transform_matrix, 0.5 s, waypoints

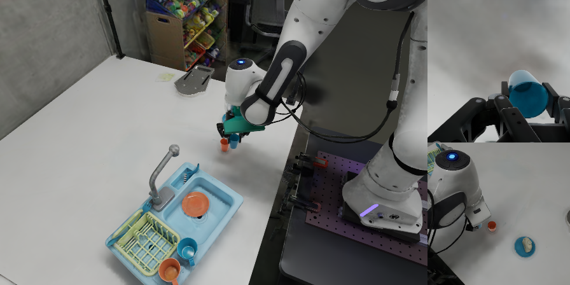R 474 -99 123, 0 0 -100, 87 49 0, 42. Camera 299 539 884, 24 -60 -76, -93 -38 0
matrix: -0.491 0.871 -0.004 0.474 0.871 0.491 0.000 -0.099 0.002 -0.004 -1.000 0.123; gripper: 0.042

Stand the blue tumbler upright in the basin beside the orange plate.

matrix: -0.487 0.873 -0.004 0.475 0.873 0.487 -0.002 -0.091 0.001 -0.004 -1.000 0.146; gripper: 0.001
